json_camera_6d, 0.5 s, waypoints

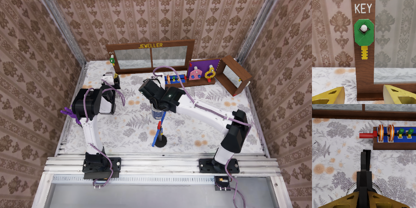R 9 -63 833, -7 -32 94, 99 -12 3, 6. L -276 -181 1072, -4 -89 46, 100 -6 -2, 35. Camera 947, -4 -50 -86
{"right": {"position": [0.009, -0.063, 0.833], "rotation": [-0.103, -0.939, -0.328, 0.992, -0.119, 0.029], "gripper": 0.006}, "left": {"position": [-0.276, -0.181, 1.072], "rotation": [-0.045, -0.462, -0.886, 0.998, -0.057, -0.021], "gripper": 0.035}}

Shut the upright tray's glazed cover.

{"right": {"position": [0.009, -0.058, 0.840], "rotation": [-0.101, -0.939, -0.329, 0.992, -0.118, 0.032], "gripper": 0.000}, "left": {"position": [-0.275, -0.181, 1.071], "rotation": [-0.043, -0.462, -0.886, 0.998, -0.055, -0.020], "gripper": 0.034}}
